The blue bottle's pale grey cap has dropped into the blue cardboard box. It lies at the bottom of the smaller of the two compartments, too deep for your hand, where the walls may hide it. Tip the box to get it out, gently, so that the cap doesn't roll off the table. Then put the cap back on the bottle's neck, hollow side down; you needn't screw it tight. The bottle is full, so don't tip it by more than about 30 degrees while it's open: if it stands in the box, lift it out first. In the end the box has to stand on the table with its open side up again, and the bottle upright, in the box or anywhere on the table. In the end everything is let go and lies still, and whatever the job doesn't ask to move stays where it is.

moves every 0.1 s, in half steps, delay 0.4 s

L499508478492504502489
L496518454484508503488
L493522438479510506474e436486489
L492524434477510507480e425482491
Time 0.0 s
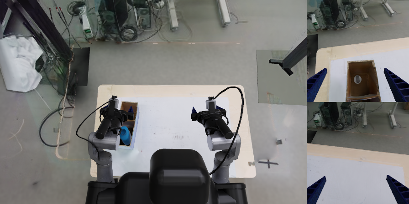C569 R560773350487559579599501516104e570768245 L453773352514558580599499484104e440768245

L496522440479510506488
L497522439479510506487
L496522440479510506488e447480493
L494518444481508506493e439474492
L495512466489506504500
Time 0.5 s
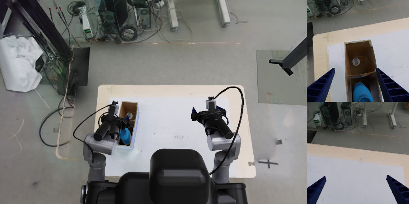C569 R560773350487559579599501516104e570768245 L452779339517571568597500476075e430766243

L499510474491504504500
L498512470491504504500e460478496
L500510469491506504500e450472496
L499510474493506504500
L500506482494504501500
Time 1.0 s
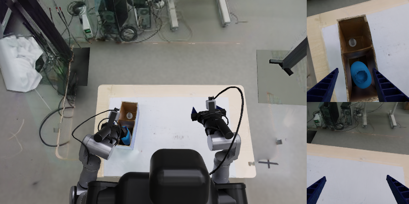C569 R560773350487559579599501516104e570768245 L452783327518581556595500470063e421762242

L499506484494502501500e464474502
L498504488496502503500e454466504
L499506486496504503500
L503506485496502501500
L501504487496502501500e471474506
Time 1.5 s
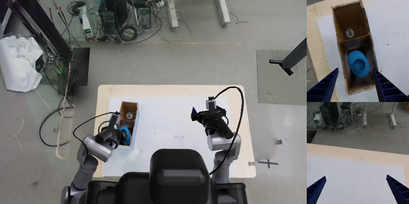C569 R560773350487559579599501516104e570768245 L451785321518585549594499467063e413758241

L500502490e461466508
L499502494
L501502496
hold
hold
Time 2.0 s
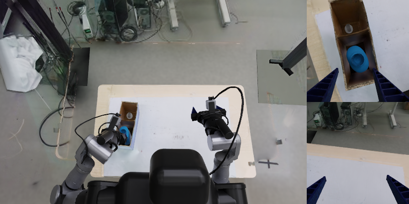C569 R560773350487559579599501516104e570768245 L451786318517587546594500466063e406752241

hold
L506526509
L509546514
L511552512e507506503
L508542511e502502508
L503526505
L503520505
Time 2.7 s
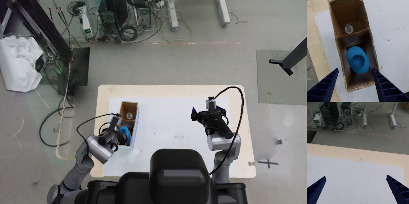C569 R560773350487559579599501516104e570768245 L452789319517587547594500465063e404750241

L504520507
L504520507
L501516506
L503512504
L503512504
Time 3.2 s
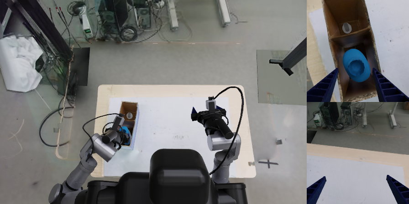C569 R560773350487559579599501516104e570768245 L453797321517587546594500465063e405751241

L503512504
L501512506
L501510506
L500506502498500500460
L500502502498500500460
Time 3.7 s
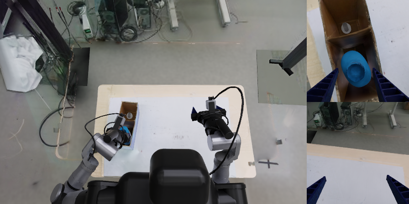C569 R560773350487559579599501516104e570768245 L454801322517587546594500465063e406752241

L502500500500500500460
L502500500500500500469
L502500500500500500469
L500500500500500500469
hold
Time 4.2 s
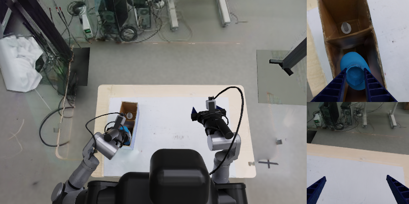C569 R560773350487559579599501516104e570768245 L454802323517587546594500465032e407753241

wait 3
L500472500
L500444500
L499408506
L499388506
L500378508
L498378509e465436585
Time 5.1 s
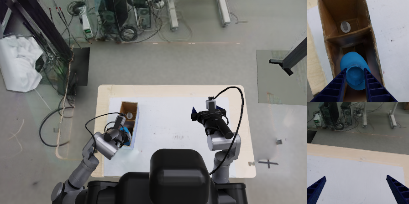C569 R560773350487559579599501516104e570768245 L454799322517588545594499465033e406752243

L498378509e461418588
L494380509
L494392522505496503490
L489406533504492501490e473398557
L480446551502486502490e483422534
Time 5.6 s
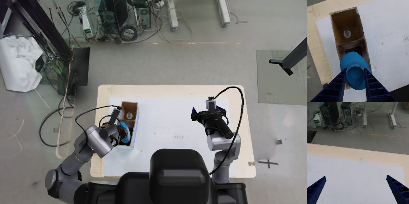C569 R560773350487559579599501516104e570768245 L455772322518588544594498465033e401742259

L475478567500480502490
L474494569498478500490
L474496569500478500490e501462522
L476498568500478500490e500456520
L472498569500476502490
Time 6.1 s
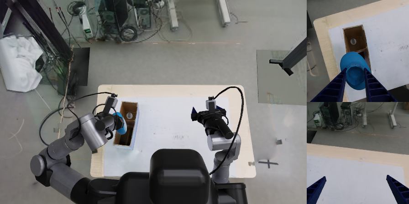C569 R560773350487559579599501516104e570768245 L452751330514587547596500472033e395722274

L483498546500484502490
L483500544500486500490e506472517
L478500560500482500490e506464521
L470498570500476502490
L481498545500484502490
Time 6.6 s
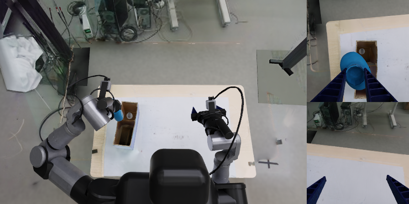C569 R560773350487559579599501516104e570768245 L446751346505587548600500491033e397715280

L483498544500486500490
L478498560500482500490e520474526
L476498570500478500490e527470533
L479496545500484502490
L483504544500484500490
